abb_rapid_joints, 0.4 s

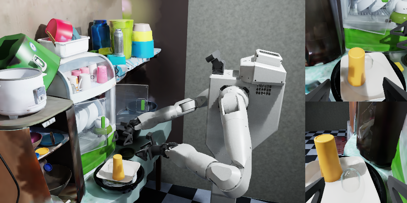R joints -50 -26 67 67 -49 4 42, 690 98 231, 17 97 -17, 99 -17 1, 86. L joints -22 68 -11 -133 60 4 -36, 483 280 299, 96 -13 -26, -14 -99 0, 70. Torso joints -166. Base. Head -7 36. Camera 12 1618 1116, 27 -90 -34, -96 -28 0
T_ROB_R: MoveAbsJ [-50.1,-25.7,67.1,67.0,-48.7,4.1,42.2], vmax, fine, tool0;
T_ROB_R: g_MoveTo 85.8;
T_ROB_L: MoveAbsJ [-22.4,67.5,-10.8,-133.5,59.6,4.2,-35.8], vmax, fine, tool0;
T_ROB_L: g_MoveTo 69.9;
Set_torso [-166.3];
Set_base [0.0,0.0,0.0];
Set_head [-7.1,36.1];

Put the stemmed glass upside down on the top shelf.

T_ROB_R: MoveAbsJ [-49.8,-23.8,67.6,63.6,-48.4,6.1,44.2], vmax, fine, tool0;
T_ROB_R: g_MoveTo 87.2;
T_ROB_L: g_MoveTo 70.1;
